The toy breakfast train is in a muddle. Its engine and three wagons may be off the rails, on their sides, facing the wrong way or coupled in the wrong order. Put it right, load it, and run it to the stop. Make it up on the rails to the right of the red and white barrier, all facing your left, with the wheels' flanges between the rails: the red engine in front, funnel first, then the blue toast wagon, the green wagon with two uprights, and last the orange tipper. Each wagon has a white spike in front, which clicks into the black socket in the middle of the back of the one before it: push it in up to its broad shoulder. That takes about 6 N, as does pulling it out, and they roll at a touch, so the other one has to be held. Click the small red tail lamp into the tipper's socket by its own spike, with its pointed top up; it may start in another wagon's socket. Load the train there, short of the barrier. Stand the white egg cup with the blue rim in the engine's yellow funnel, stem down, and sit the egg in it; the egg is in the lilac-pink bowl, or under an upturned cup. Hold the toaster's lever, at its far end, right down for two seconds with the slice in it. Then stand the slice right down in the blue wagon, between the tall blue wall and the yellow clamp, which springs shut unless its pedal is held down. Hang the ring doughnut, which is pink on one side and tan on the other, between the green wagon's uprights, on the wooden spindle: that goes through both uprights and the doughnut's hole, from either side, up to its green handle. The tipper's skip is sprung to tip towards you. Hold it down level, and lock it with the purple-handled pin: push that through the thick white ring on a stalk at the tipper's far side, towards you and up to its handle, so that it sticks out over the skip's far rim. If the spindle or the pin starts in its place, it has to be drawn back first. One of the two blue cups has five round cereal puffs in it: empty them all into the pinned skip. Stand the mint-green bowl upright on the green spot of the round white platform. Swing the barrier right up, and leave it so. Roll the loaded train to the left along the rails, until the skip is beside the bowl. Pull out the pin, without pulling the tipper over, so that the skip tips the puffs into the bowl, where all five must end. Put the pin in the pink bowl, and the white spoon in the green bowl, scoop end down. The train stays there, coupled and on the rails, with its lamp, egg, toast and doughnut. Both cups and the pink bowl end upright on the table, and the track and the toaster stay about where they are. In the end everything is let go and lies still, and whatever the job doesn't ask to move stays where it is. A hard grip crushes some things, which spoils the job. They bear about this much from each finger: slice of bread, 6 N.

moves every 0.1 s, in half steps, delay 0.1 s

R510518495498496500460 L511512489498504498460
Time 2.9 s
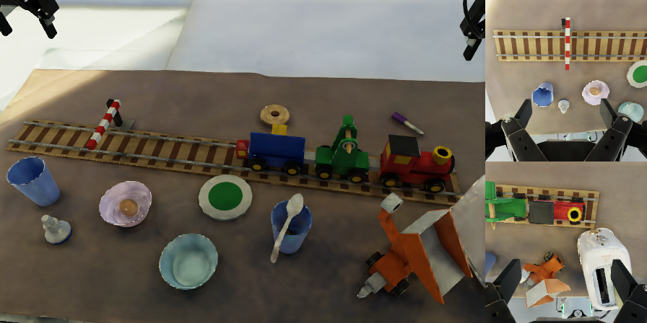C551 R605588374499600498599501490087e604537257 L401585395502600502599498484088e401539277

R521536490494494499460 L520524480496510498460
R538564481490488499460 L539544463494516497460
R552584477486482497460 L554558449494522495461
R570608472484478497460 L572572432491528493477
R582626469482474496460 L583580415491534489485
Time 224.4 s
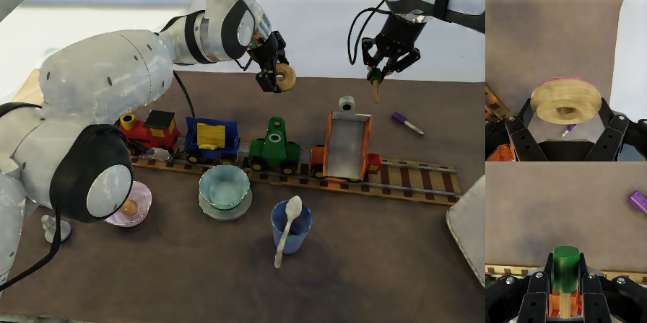C551 R578628423483598506596518481024e602562299 L525641440543587523530462587083e438582320

R365414498502492542490 L479404472561550535490
R340454504502494542490 L481408471560548539490
R334516512502496542490 L480422458558548543490
R337560524502498542490 L479434444556546545490
R362606534501498540490 L479454421554546548490
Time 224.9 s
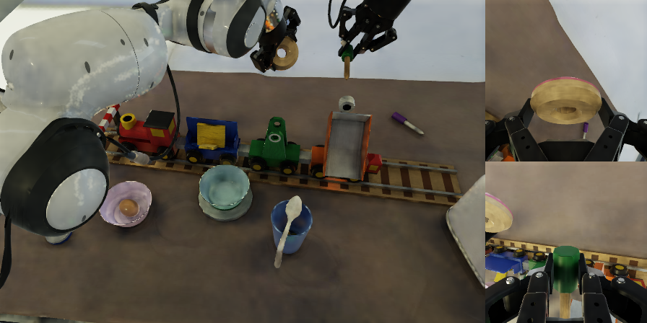C551 R555614422462592509591539484024e601560298 L524623439532582547564445554083e438567309

R387634536501498538490 L476470404552546550490
R409632536503498534490 L472486384549546554490
R421620533503498532490 L467494370545544556490
R422584525502498526490 L466500362543540559490
R415552519504498520490 L474500356539540557490
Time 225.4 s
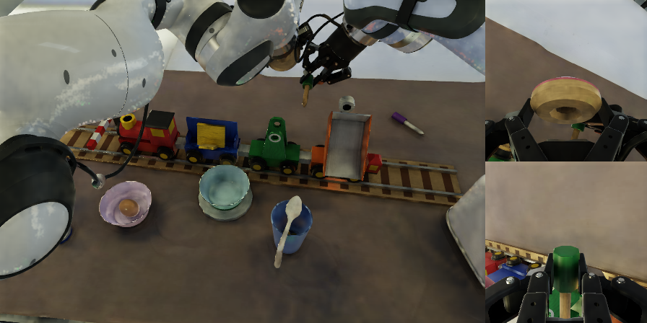C551 R537638427448585510583553484024e598566303 L522617428518571569592463515083e438556295

R413526514503498516490 L481504351535538559490
R417514511503496514490 L479506353531534562490
R439506511501498512490 L472510364527528562490
R461502515499500512490 L471508372523524560490
R475498518499502512490 L473526392516520551490
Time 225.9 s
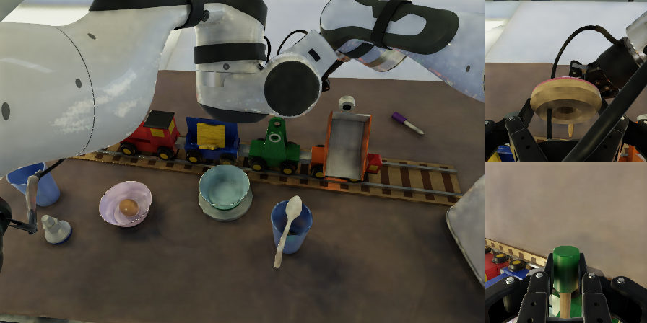C551 R526644426445583510582556486024e596570306 L521616407506554584600503491083e435547280

R482498520499502512490 L474544408512516541490
R482498520499502512490 L476562434504512526490
R482500520499502512490 L478572452499508514490
R481500518499502512490 L483556465497506508490
R481500518499502512490 L488538473494504505490
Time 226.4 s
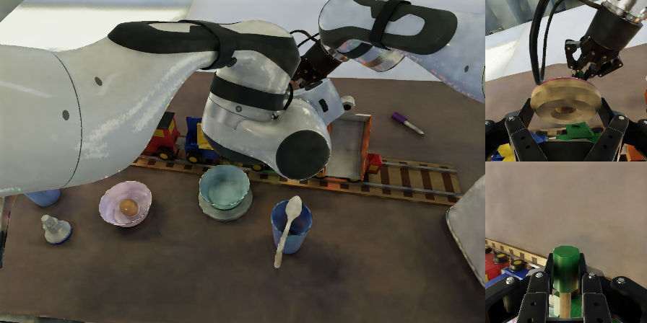C551 R526644426445583510582556487024e595570306 L518622397501547588596525486083e433545275

R481500518499502512490 L494524474496504502490
R483500517499502510490 L496518476496504502490
R483500517499500510490 L496518476496506502490
R485502515499500508490 L496520476496506502490
R485502513499500508490 L496520476496504502490
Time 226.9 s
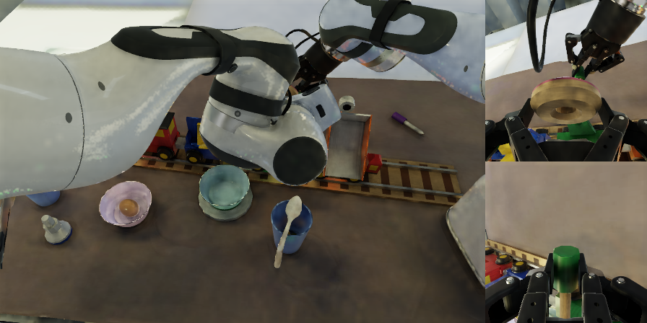C551 R526644427444582511581557486024e595571306 L518623397501547589596525486083e433545275

R485500511499500508490 L496520476494504503490
R485500509499500508490 L496520476494504503490
R485498509499498508490 L496520476494504503490
R485498509499498508490 L496520476494504503490
R485498509499498508490 L496520476494504503490
R485500507499498506490 L496520476494504503490
R485500507499498506490 L496518476494504503490
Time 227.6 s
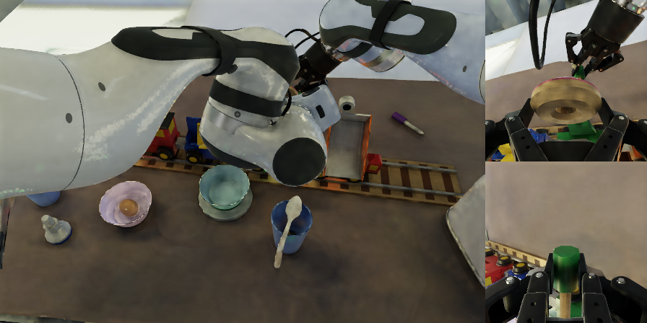C551 R525644428443581511580558485024e595571307 L517624397501547588596526486083e433545275

R486500505499498506490 L498512478496504502490
R488500503 L501504484
R490500501 L501498488
R490498501 L501496490
R490498501 L501496490
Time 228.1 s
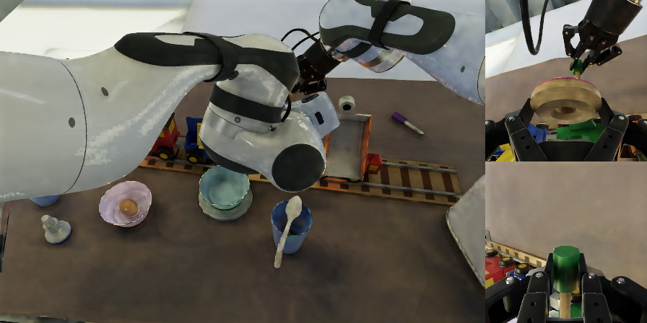C551 R525645428442581511580559485024e595572307 L517626395501548588595527485083e433545275

R490498501 L501496490
R490498501 L499496490
R490498501 L499496490
R492500501 L497498494
R496502500 L498498496
R498502500
hold
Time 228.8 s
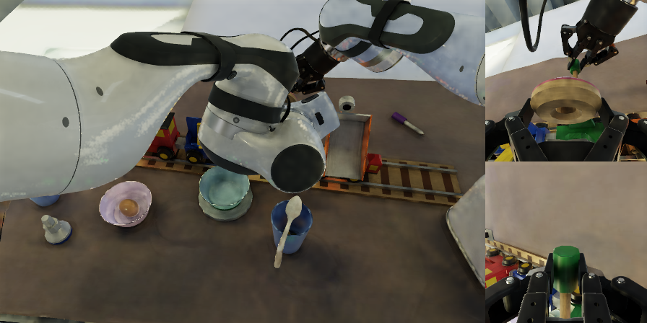C551 R524644429441580510579560485024e595573307 L517626395501548588595526485083e432545274

hold
hold
hold
hold
hold
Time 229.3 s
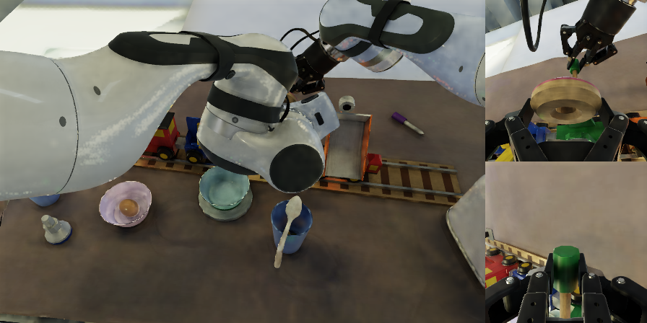C551 R524644429441580510578560485024e595573308 L517626394502548588595526484083e432545274

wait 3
R499500494 L500510502
R497500488 L498518502
R496500482 L498526502
R498500478 L500532504
R500500474 L501536506
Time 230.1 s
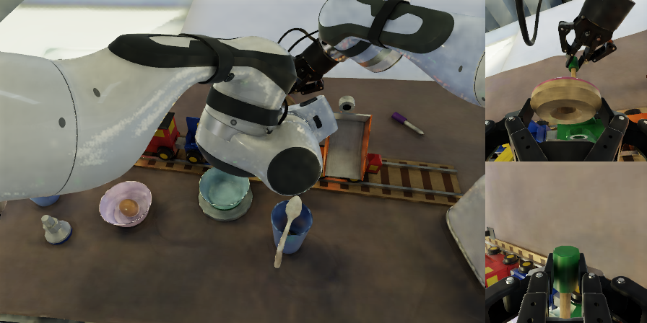C551 R523644428440579510578561486024e595573308 L516628393502549587595528483083e432545274

R502500472 L503542510
R503498470 L505550512
R505496467 L507558513
R508494473 L507560515
R510494477 L507566511
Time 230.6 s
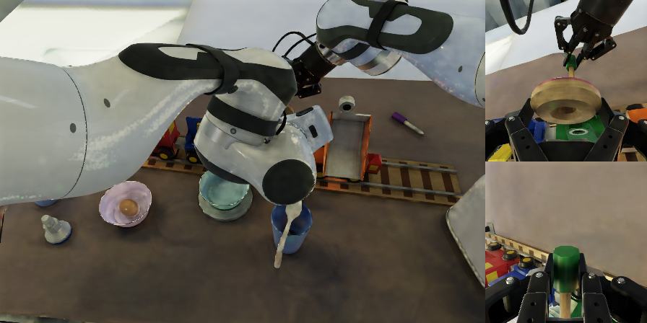C551 R521645425439579508578561486024e595572307 L516632393502548588595527483083e433545275

R513494483 L509572509
R513496487 L509568509
R513498489 L509556509
R513498489 L511544509
R513498489 L513536509
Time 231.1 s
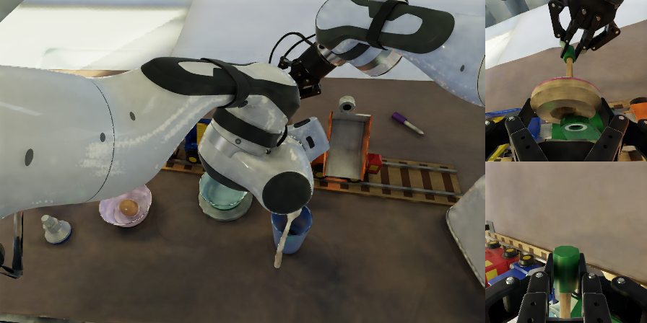C551 R521645424440579508578561486024e595571306 L515639393501548587595528483083e436547276

R513496489 L513536509
R513496489 L513538509
R513496489 L513534509
R511498487 L513530509
R509504485 L513526509
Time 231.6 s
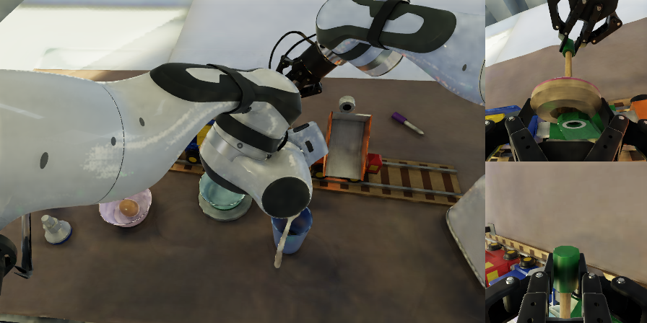C551 R521644425440579510578561486024e595570305 L515642393501548588595528483083e438548276

R505508488 L513524509
R501512492 L513520509
R499514494 L511514507
R500514496 L511504507
R500512496 L509498507
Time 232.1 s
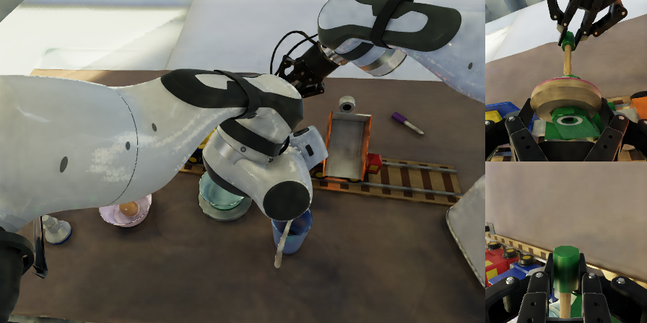C551 R522643424441580511579560486024e595568304 L515645394501549587595527483083e440549277

R500510496 L509496507
R500510496 L507496507
R500510496 L507496507
R500510496 L507496507
R500508496 L507496507
R498506498 L507496507
L507496507
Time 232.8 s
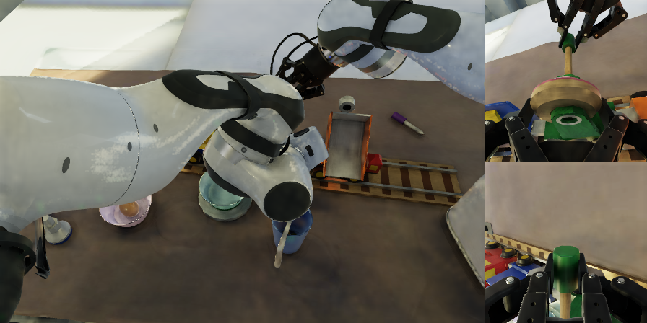C551 R522644423441580510579560486024e595568304 L516645393502549587595527483083e440549277

L505496508
L503498508
L501500506
hold
hold
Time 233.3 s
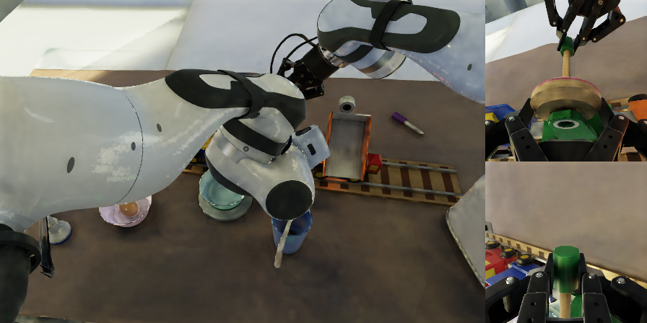C551 R522644423441580510579560486024e595568304 L517645394502548587595526484083e441550277

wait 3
R500502500
R498502498
R497502494
R497502492
R499500490
R499498488
